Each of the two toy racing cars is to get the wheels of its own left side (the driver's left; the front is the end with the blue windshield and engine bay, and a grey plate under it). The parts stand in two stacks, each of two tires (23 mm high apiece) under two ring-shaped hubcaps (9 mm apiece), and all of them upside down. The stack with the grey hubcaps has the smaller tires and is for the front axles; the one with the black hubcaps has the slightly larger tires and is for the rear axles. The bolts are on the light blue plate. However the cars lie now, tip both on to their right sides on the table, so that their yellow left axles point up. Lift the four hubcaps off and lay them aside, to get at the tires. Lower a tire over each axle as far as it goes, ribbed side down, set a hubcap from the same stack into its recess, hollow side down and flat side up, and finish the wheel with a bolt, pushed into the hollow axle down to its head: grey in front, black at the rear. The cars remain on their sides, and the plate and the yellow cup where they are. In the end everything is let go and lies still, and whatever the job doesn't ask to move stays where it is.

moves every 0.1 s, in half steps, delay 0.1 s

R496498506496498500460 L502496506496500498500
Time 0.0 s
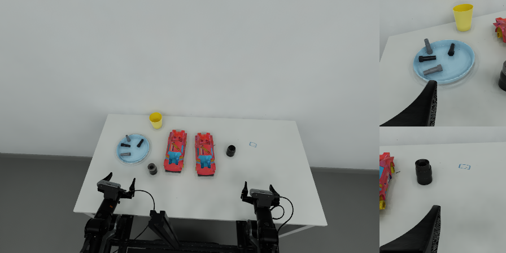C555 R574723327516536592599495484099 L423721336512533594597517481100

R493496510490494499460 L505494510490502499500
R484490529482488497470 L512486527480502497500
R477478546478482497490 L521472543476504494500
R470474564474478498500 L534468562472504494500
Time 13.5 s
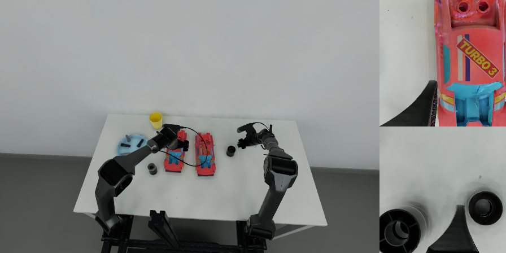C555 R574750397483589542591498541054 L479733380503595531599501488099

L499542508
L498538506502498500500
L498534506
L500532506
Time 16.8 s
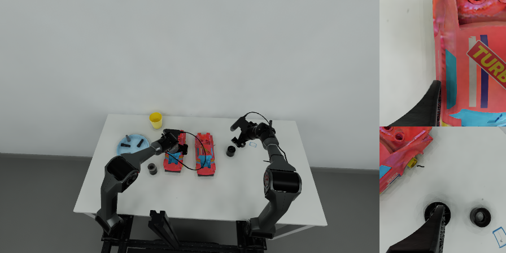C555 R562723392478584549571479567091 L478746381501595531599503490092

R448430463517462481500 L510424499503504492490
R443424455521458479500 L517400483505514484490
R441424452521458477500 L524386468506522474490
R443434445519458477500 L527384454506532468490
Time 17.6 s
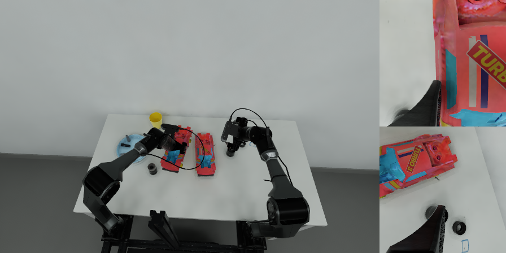C555 R545699379474577558532450581091 L481722371525592529593485467092

R457466449521464479500 L526408438510534463490
R465478460515472483500 L521426453508526469490
R468480462515472483500 L519428451508526469490
R466480462517472483500 L521426447508526469490
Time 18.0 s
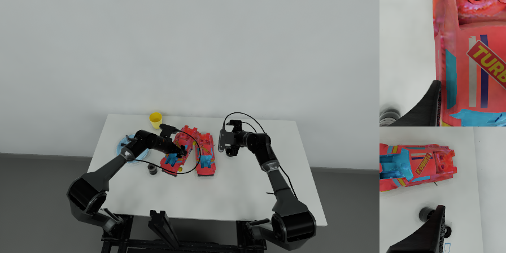C555 R539692371472574561513440579091 L484711363543587526583473452092

R470486466515476485500 L517434453508522471490
R468484464519474485500 L519428449510524469490
R464482464521472483500 L519424445510526467490
R468486472519476487500 L517436453508522471490
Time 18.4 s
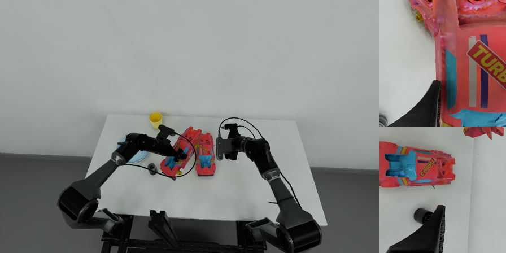C555 R535689365469571563498433574091 L486703356556580522572465440092

R466484472523474487500 L515442459506518476490
R462484466525470484500 L514450467507514478490
R455484461531464482500 L511462477505508484490
R451484459533462482500 L509470485503504486490
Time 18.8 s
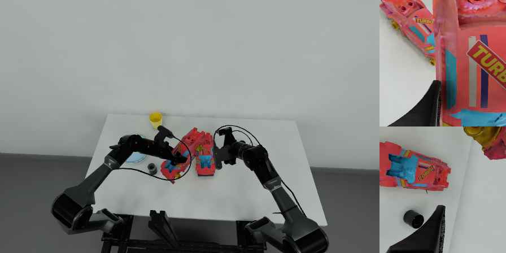C555 R529685358464566566479425563091 L488695349567572516560460431092

R449486461533462484500 L507478492501502490490
R447488461533462486500 L506480496501500490490
R447492461533462488500 L506480496501500492490
R445494459535462488500 L506480496501498492490
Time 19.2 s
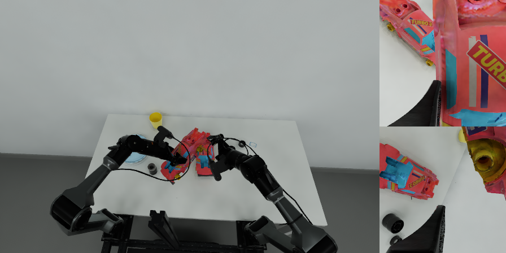C555 R521683351455558568461419544091 L488694348569571515558459430092

R445496459533464490500 L506484498501498492490
R449496461532466492500 L504488500
R458498471526472494500 L502494502
R463500480520478497500 L500498504
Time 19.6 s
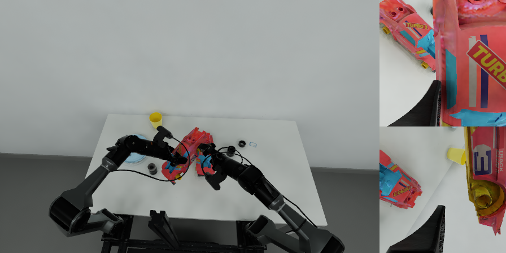C555 R514683344446551567449417522091 L489692347571569515557457430092

R465504488516482497500 L500500504
R467506492514486499500
R470506494512488499500
R476506497510490499500
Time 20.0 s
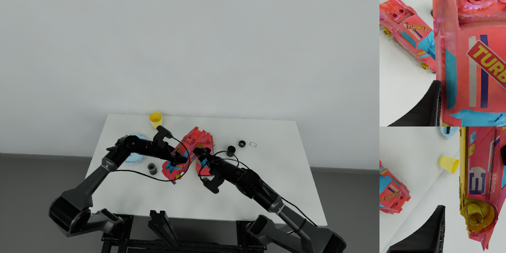C555 R509683342440546566446416510091 L489692347571568516557457430092

R478508503506494500500
R478512507
R479514509
R481516511
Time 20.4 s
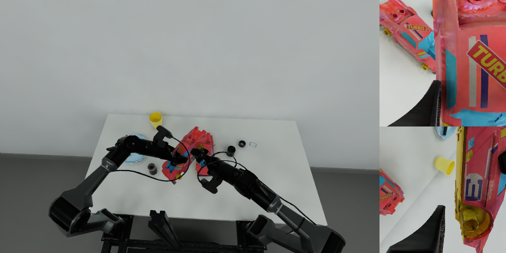C555 R507684342439545566446416506091 L489692348571568517557457430092

R482512507
R486510505
R490508503
R490508503
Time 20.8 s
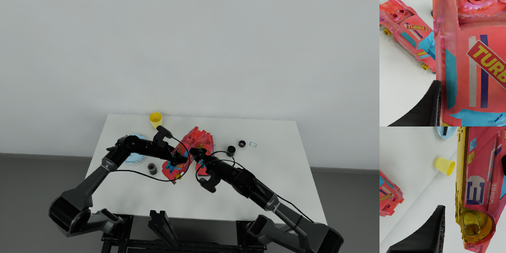C555 R506684343439545566445416506091 L489692348571568517557457430092

R490508501
R490508501
R492506500
R494504500
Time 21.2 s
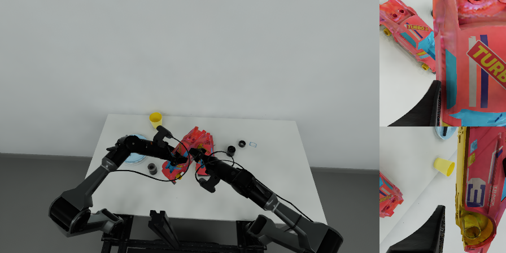C555 R506685343439544565446416506091 L489692348571568517557457430092

R496502500
hold
hold
hold
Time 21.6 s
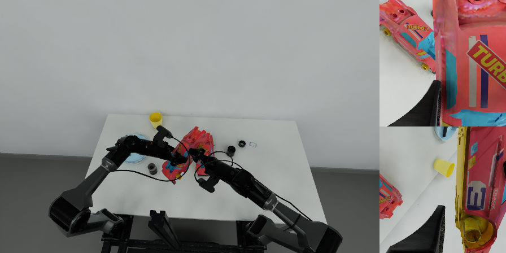C555 R505685343438544565446416506091 L489692348571568517557457430092

R493504508
R485510517
R478514525498500500500
R476512528
R478508525
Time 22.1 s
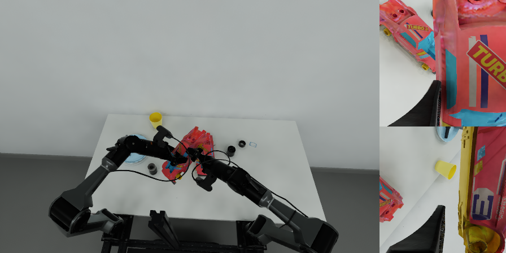C555 R502688345439546564444417506091 L489692348571568517557457430092

R482502525
R485498521
R491492517
R493492514500500504500
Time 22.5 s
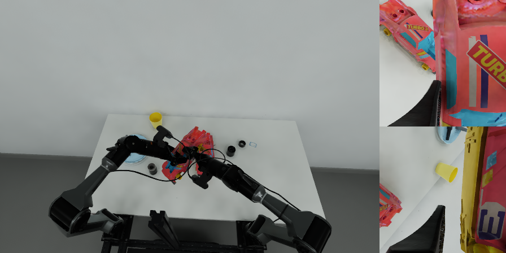C555 R499691348438546564444417506091 L489692348571568517557457430092

R493494514
R491496517
R489496517
R493494514
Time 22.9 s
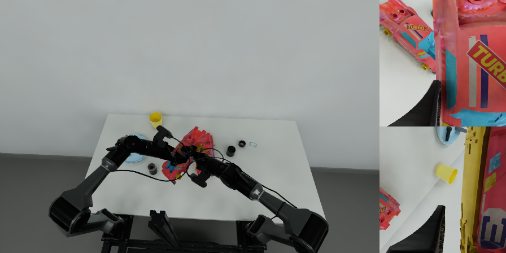C555 R498692350438547563444417506091 L489692348571568517557457430092

R497490510
R500490508
R500488506
R500488506
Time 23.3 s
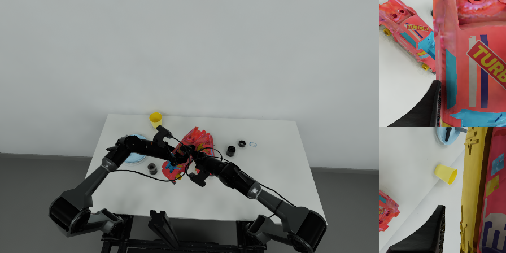C555 R497692351438546563444417506091 L489692348571568517557457430092

R500490506500502502460
R502492504500502502460
R502496502498502500473
R502500502498502500487
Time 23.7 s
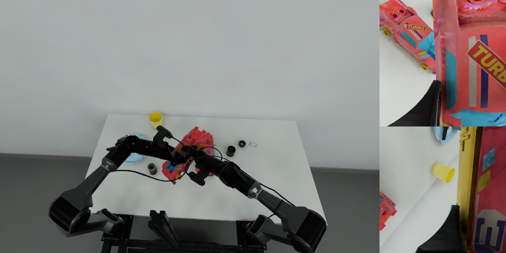C555 R496691351437545564445417505064 L489692347571568517557457430092

R502500502498502500487
R502502502498502500487
R502500502
R502502500
hold
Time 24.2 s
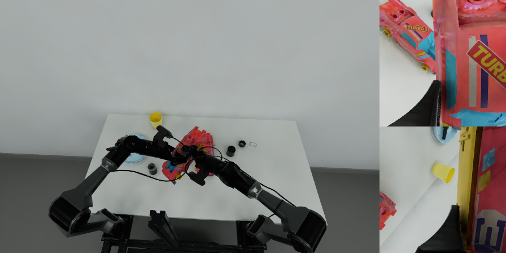C555 R496691351438545564445417505064 L489692348571568517557457430092

hold
hold
hold
L498500500500500502514
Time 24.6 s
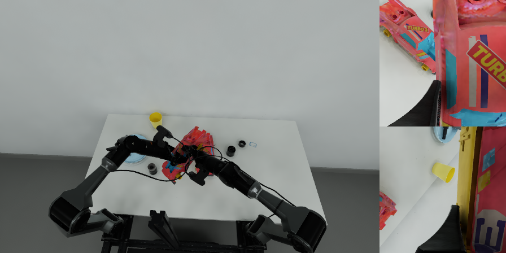C555 R496691351438545564445417505064 L489692348571568517557457430092

L498500500500500502508
L498500500500500502507
R498492500506496500490
R496484500508494500490
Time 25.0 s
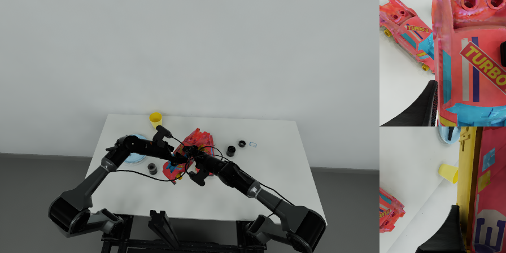C555 R497693351439549563445417511064 L488691348571568517558457430099

R496486500508496500490
R496486500506498502490
R496486500
R503480490 L492494497
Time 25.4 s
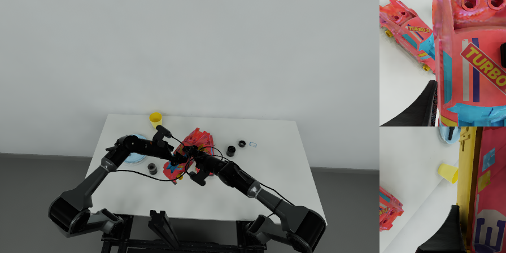C555 R497693352439548563444418509064 L488691348571568518558458430099

R513476481 L482484495
R525474476496504504490 L459478493498502504460
R533482476488508505490 L443474490498500506460
R525494482488508503490 L436508498497496516470
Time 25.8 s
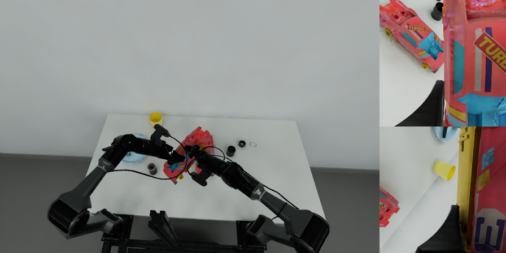C555 R499689350439546564446416509064 L485688347571568517557458430076

R515496487494504502490 L436548510496492526489
R508500496 L450558509494494526500
R506502498 L454572507492492527500
R506504498 L454582509490492529500
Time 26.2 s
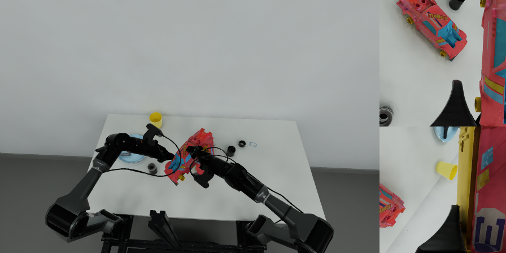C555 R501688348439547564448415512064 L476692349562576520564465432056

R506504498 L453592511488490531500
R504504498 L451594517490488533500
R504504500 L451594519490488533500
R502504500 L449594521492488531500
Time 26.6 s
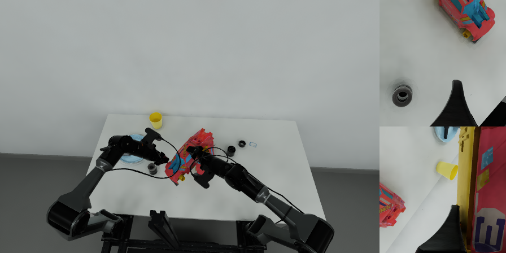C555 R501688348439547564448415512064 L470702350550584519571472436056

L465568514493492520500
L465568512493492520500
L461574512494490524500
L453588515492490529500
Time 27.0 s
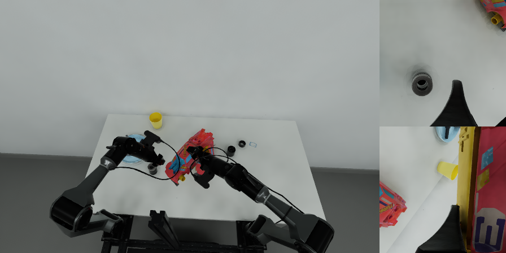C555 R502688348439547564448416513064 L463713353536591519578481440056

L465568510493492522500
L466564506493494520500
L468560506493494518500
L468562504493494518500
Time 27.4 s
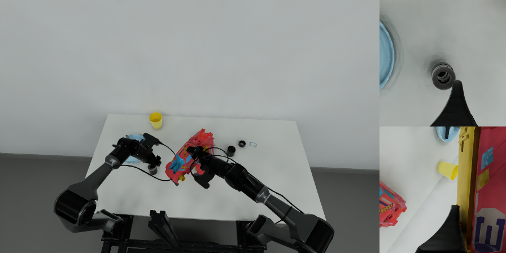C555 R502688348439547564448416513064 L456722355524595518583490445056

L470558504493494518500
L474550502495496516500
L480538499495498512500
L484534497495498508500
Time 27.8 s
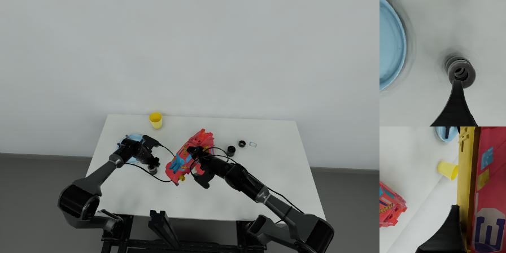C555 R502688348439547564448416513064 L452729356515597517585496447056

L488532497495498508500
L486532497495498508500
L486532497495498508500
L486532497497498508500
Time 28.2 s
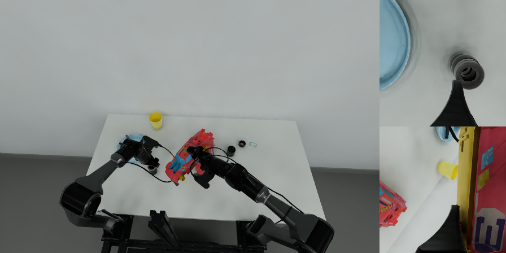C555 R502688348439547564448416513064 L451732357512598517585498448056

L486532497497498508500
L488526495496498506500
L492520495496500504500
L496518492
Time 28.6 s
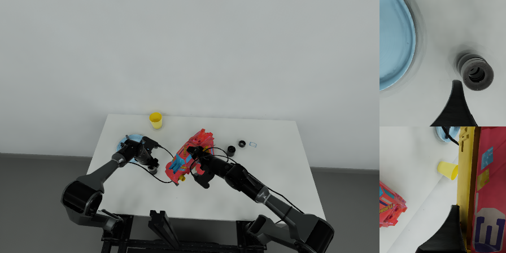C555 R502688348439547564448416513064 L449734357509598517586501449056

L496516492
L496516492
L496516492
L498514494
L498508496
